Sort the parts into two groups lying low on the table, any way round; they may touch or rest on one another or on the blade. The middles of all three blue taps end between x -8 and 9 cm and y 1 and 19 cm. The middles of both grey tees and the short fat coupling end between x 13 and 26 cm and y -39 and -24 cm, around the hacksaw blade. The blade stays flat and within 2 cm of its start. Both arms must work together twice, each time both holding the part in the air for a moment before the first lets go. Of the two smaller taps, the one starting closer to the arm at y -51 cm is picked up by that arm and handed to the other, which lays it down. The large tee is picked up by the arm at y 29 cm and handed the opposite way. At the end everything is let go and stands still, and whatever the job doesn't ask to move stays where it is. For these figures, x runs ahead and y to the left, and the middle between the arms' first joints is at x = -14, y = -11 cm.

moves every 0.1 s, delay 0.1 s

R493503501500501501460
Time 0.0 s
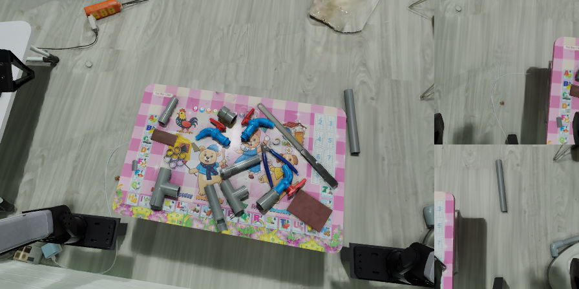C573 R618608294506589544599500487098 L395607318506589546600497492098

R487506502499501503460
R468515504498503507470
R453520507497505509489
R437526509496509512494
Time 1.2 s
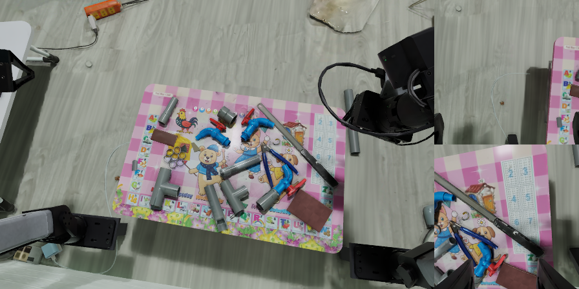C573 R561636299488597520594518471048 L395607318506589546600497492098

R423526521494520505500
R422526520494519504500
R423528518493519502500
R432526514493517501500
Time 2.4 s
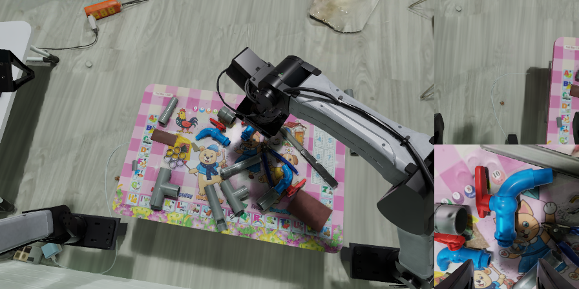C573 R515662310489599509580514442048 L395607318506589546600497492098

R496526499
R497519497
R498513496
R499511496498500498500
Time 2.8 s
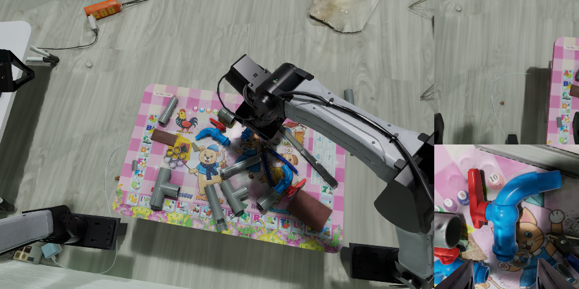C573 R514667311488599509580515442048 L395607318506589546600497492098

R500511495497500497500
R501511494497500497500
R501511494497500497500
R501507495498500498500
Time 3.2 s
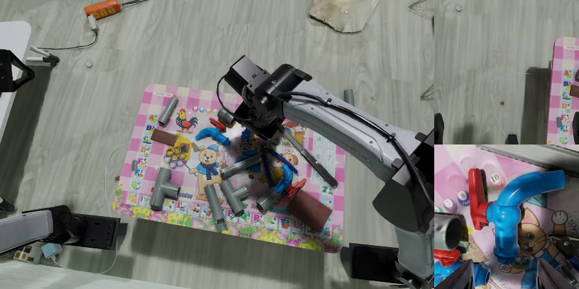C573 R514668311488599509580514442048 L395607318506589546600497492098

R501504496
R501502498
R501502499
R502502499
R502502499
R501501499
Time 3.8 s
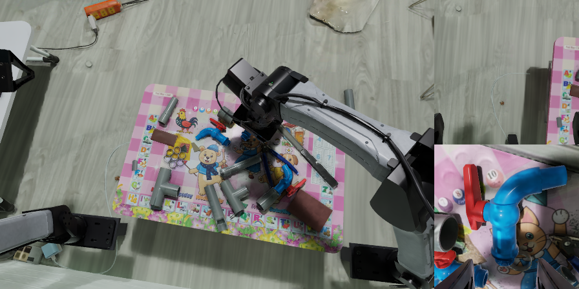C573 R513669310489599508580513442048 L395607318506589546600497492098

hold
hold
hold
R499501499 L501501501500500500460
R498503499 L502501502501501499460
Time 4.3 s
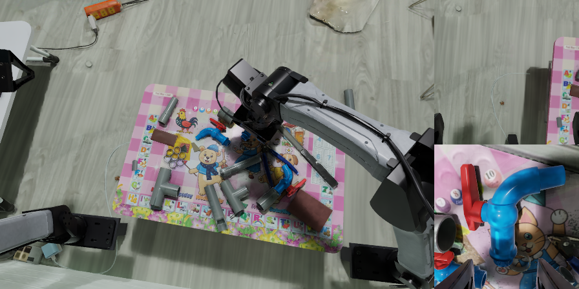C573 R514669310489599508580513442048 L395607318506589546600497492088

R496509499501499500500 L505503505502502499467
R494514499 L508505507504503498486
R493519501 L513505511506505497493
R493522504 L517502514509507496500
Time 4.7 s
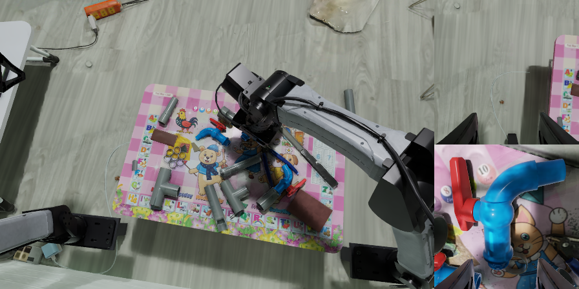C573 R513672308491599506581511442048 L395610318507589545600497492046

R494518506 L520498515511508495500
R495513506 L521495515513508495500
R496505506503500502500 L521495515513509495500
R497501505503500502500 L521495516513509495500
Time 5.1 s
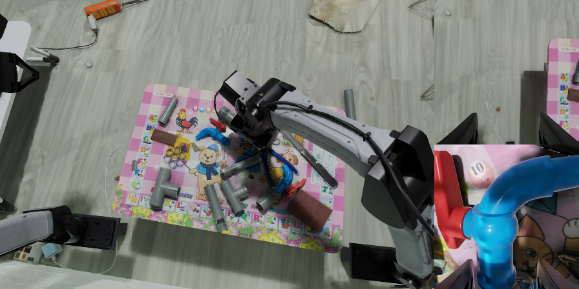C573 R512678308491599506581511442048 L399614321511587547599494487046

R497499504 L521495517513509494500
R497498504 L522495517513510495500
R498497504 L522494517513510495500
R498497503 L522493516514511495500
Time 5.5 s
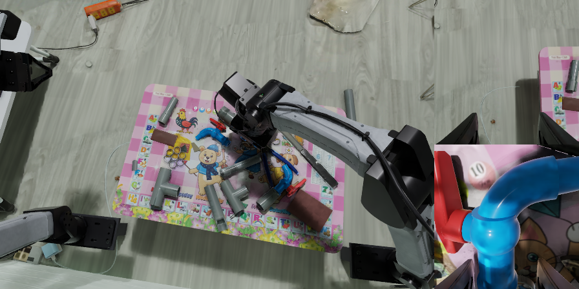C573 R512679309490599507581512442048 L403617325517584552598492481046

R499497503501500501460 L522493516514511495500
R499497502501500500460 L523493516514511495500
R500497502501500500472 L523492516514511495500
R499497502501500500483 L523492516514511495500
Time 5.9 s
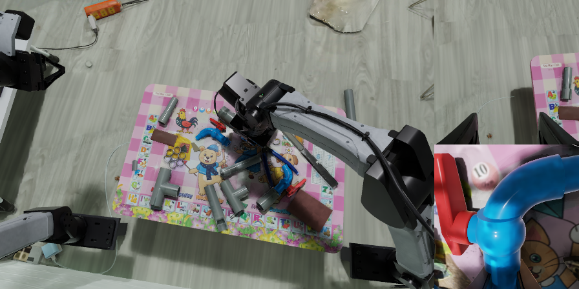C573 R512679309490599507581512442017 L408620329524580555596490473046

R499497502501500500483 L522491516514511495500
R499497502501500500483 L523491516515511495500
R499494502 L523491516515512494500
R499490502 L524491516514512494500
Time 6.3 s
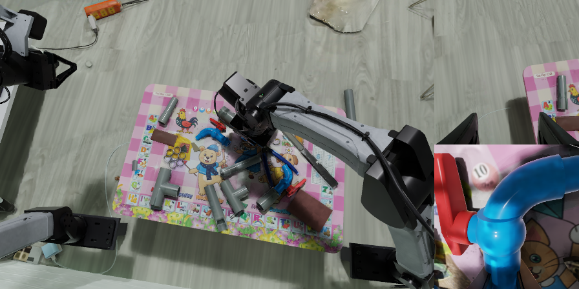C573 R512679309490599507581512442017 L412623333531575558593488466046

R498478502 L524489516514512495500
R499466502 L524490516514512495500
R498452500501500503490 L524494516513512495500
R500445496500500505490 L523497516513512495500
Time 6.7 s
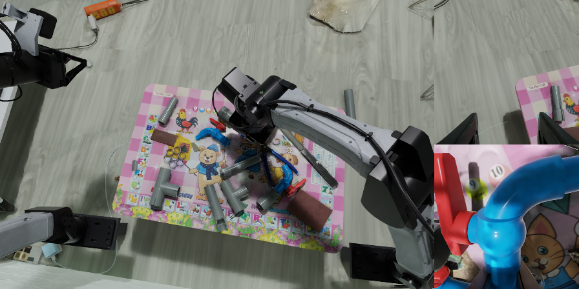C573 R510675311488599509581515443017 L417624336538569562590488459046

R497445491500499515490 L523498517512512495500
R491441489502499525490 L524498517512512495500
R481444487504497539490 L524497518512512495500
R470450491506495549490 L524497517512512495500
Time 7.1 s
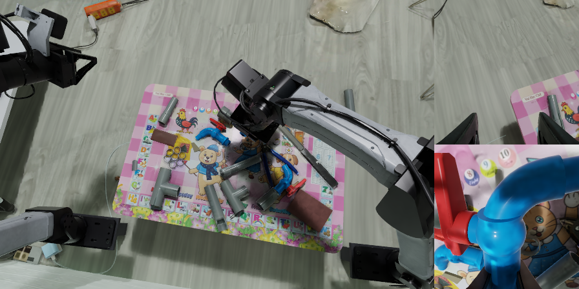C573 R510665307479597509579522443017 L421626340545564563586488451046

R462456498508491556490 L524497516513513495500
R455456502511488559490 L524498515513513495500
R451449503514483560490 L529500505515516494500
R449439502518480561490 L534502496518519493500
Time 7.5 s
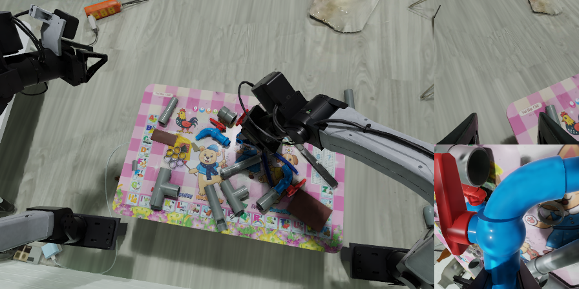C573 R505663302442581508566553446017 L426629343552558563582488444046

R450430501521475560490 L543507476523527491500
R454426499524472559490 L549505461529532488500
R459429496527469555490 L556500447536538486500
R467444490527468549490 L560492441542541484500
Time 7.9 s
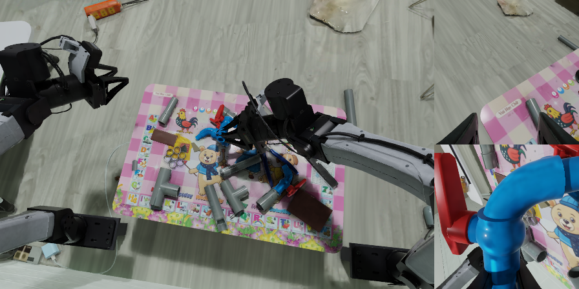C573 R492654302409542503539585465017 L436643334568548555567487427046

R478457486525470539490 L560486444544540484500
R485458486524473533490 L557484447543538484500
R491455490521480526490 L551481463537531487500
R495456493519485520490 L546480475531523489500
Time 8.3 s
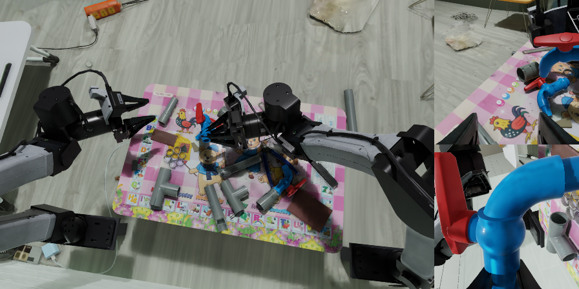C573 R484651300402516487518597481017 L452649317588527538540500408046

R500465494515490514490 L540475490525514491500
R501476495511492510490 L535478497519508493500
R502483496508494508490 L527482504513503495500
R502485498507495507490 L523483511510500495500
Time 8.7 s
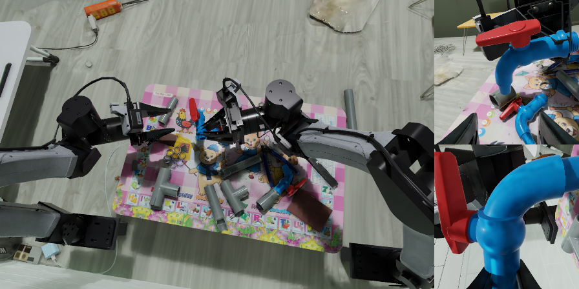C573 R482644299402505480507599492017 L466649309596515522520516403046

R502486499507495506490 L515482513508498496500
R502488500506497505490 L509484512507498496500
R502492501504498503490 L504485509505498497500
R502496502503500502490 L504486508505499497500
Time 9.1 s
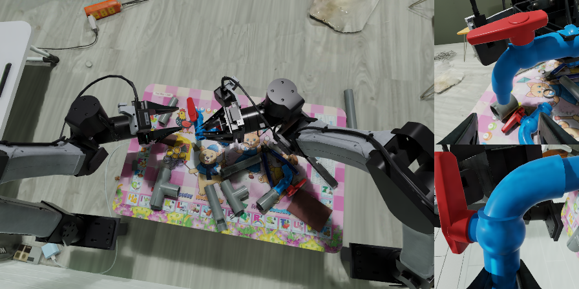C573 R482641298403501476502600497017 L470648310597513522519520404046

R502499502 L504487508504499497500
R501500502 L504487508504499497500
L503490506503499497500
L502494503
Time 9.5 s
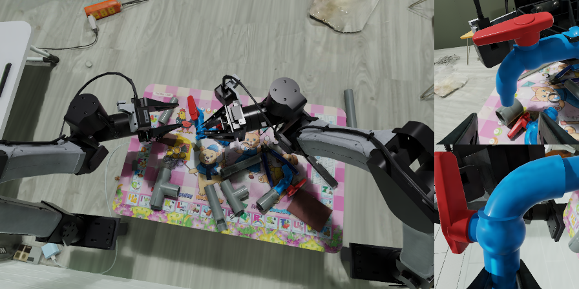C573 R482640298403500475501600499017 L470646312597510523520522405046

L501498501
hold
hold
hold
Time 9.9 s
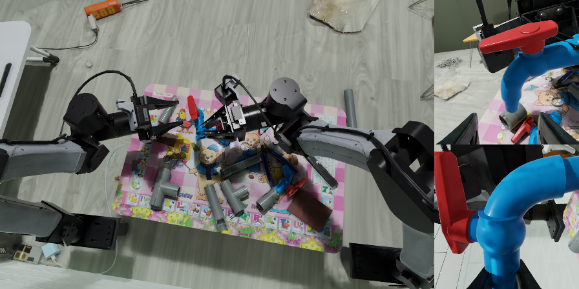C573 R482640298403500475500600499016 L471645313597509524521523405046

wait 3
L503501500
L505501500
L512501501
L516501502
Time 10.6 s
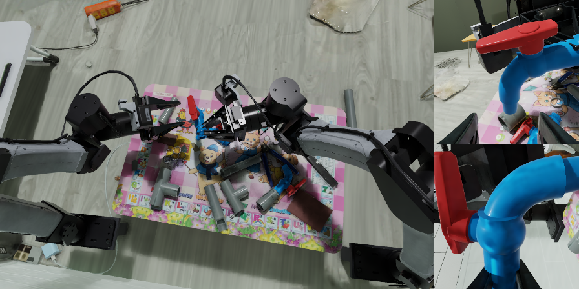C573 R482640298403500475500600499017 L472645312597509523521522405046

L520501505
L520501507
L515500507
L510500506
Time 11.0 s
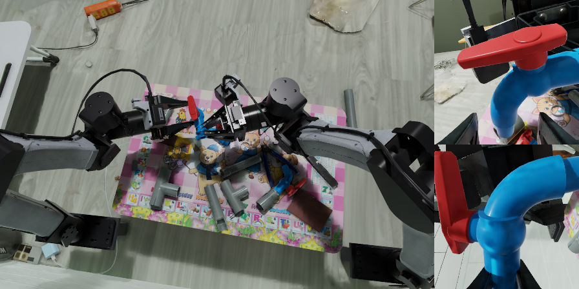C573 R482640298403500475500600499017 L479646313597509522519522404046

L504500504
L501500503
hold
hold
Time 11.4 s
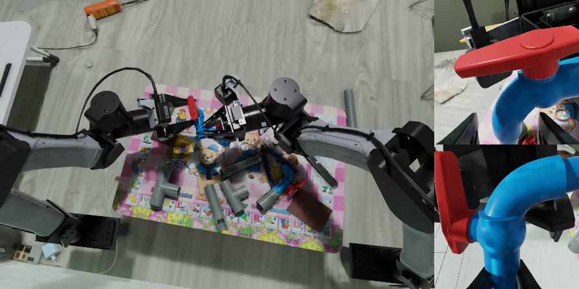C573 R482640298403500475500600499017 L481646314597509523520522405046

hold
hold
L500499500501500500460
L500499500501500500460
